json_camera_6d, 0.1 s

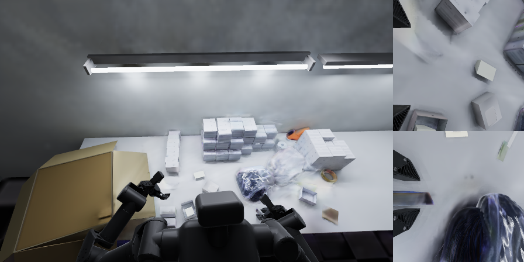R 428 546 1162, -22 40 89, 77 -49 41, 44. L -199 376 1150, 46 25 85, 61 61 -50, 108. Camera 1263, 0 -64 -77
{"right": {"position": [0.428, 0.546, 1.162], "rotation": [-0.597, -0.777, 0.199, 0.772, -0.489, 0.406], "gripper": 0.044}, "left": {"position": [-0.199, 0.376, 1.150], "rotation": [0.646, -0.752, -0.128, 0.611, 0.610, -0.504], "gripper": 0.108}}

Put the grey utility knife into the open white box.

{"right": {"position": [0.427, 0.547, 1.168], "rotation": [-0.597, -0.777, 0.198, 0.772, -0.490, 0.404], "gripper": 0.044}, "left": {"position": [-0.199, 0.376, 1.150], "rotation": [0.646, -0.752, -0.128, 0.611, 0.611, -0.504], "gripper": 0.108}}
